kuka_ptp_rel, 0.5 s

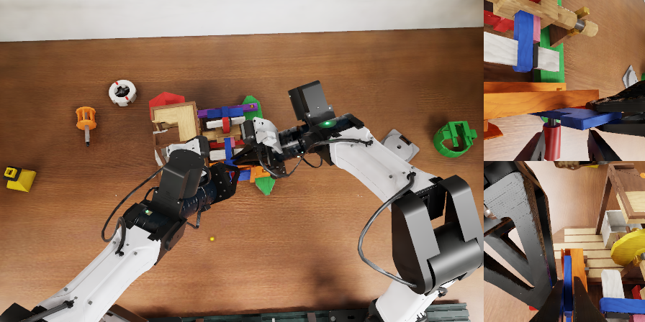R joints 20 106 69 -27 -58 -60, 324 23 159, -10 87 -48, 99 11 -1, 6. L joints -29 75 36 -2 13 -50, 301 41 142, 54 -55 -63, 5 -73 68, 29. Camera 19 32 914, 37 -2 -93, -4 -100 0

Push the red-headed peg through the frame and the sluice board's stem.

R: GRIP(3.4)
L: PTP_REL {A1 0.06, A2 0.12, A3 -0.10, A4 0.07, A5 0.43, A6 0.13}
L: GRIP(30.0)
